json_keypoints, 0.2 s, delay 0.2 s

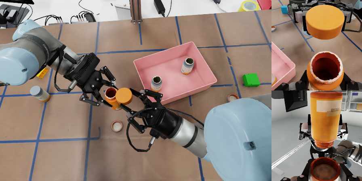R 372 30 333, 47 82 31, -87 50 0, 49. L 400 82 267, -36 -63 -68, -87 49 0, 51. Camera 175 -23 820, 41 5 -91, -2 -100 -6
{"right": {"points": [314.6, -68.6, 296.5, 401.6, 13.1, 333.4, 341.6, 47.6, 333.6]}, "left": {"points": [442.9, 157.8, 348.6, 368.5, 99.2, 266.7, 430.6, 63.9, 266.7]}}

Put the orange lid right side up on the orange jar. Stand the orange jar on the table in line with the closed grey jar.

{"right": {"points": [333.0, -34.8, 288.8, 402.5, 57.0, 325.7, 377.3, 71.4, 325.8]}, "left": {"points": [442.4, 157.3, 348.5, 385.4, 88.9, 266.5, 412.7, 73.4, 266.5]}}
